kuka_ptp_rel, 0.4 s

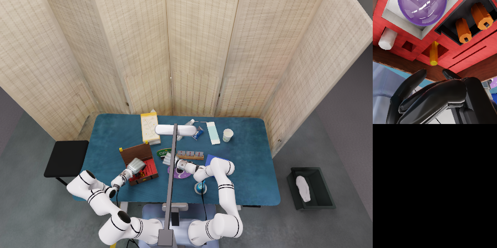R joints 88 -89 -3 -79 -53 35 -33, 425 46 85, -17 7 -98, 43 90 -1, 13, tips -20 105 107, -41 117 135, -43 79 93, -54 79 74, -68 84 61. L joints -50 -69 12 -96 68 55 22, 378 246 84, -22 -41 -88, 86 -50 1, 22, tips 30 96 116, 53 117 134, 49 78 87, 63 78 74, 72 83 55. Camera -123 -33 1402, 56 -2 -83, 0 -100 2

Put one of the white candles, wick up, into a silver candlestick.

R: PTP_REL {A1 -0.38, A2 -0.85, A3 -0.07, A4 0.91, A5 -0.51, A6 0.11, A7 0.24}
R: GRIP(0.0)
L: GRIP(19.6)
